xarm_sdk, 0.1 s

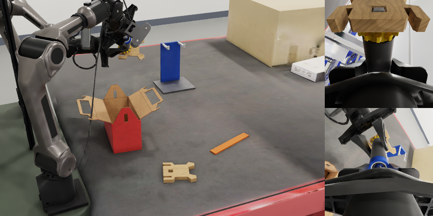R 304 2 326, 38 70 -60, 66 25 71, 40. L 319 67 287, 76 -63 16, 22 48 85, 38. Camera -63 -1136 692, 35 81 -47, 92 -40 0
right.set_servo_cartesian([304.1, 1.9, 326.1, 130.4, -21.4, 134.0])
right.set_gripper_position(392)
left.set_servo_cartesian([318.5, 66.8, 286.7, 79.5, 30.1, 45.4])
left.set_gripper_position(377)

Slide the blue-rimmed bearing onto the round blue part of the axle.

right.set_servo_cartesian([303.7, 4.2, 324.4, 130.7, -21.2, 134.1])
right.set_gripper_position(272)
left.set_servo_cartesian([316.9, 65.6, 287.9, 79.1, 29.9, 44.4])
left.set_gripper_position(244)
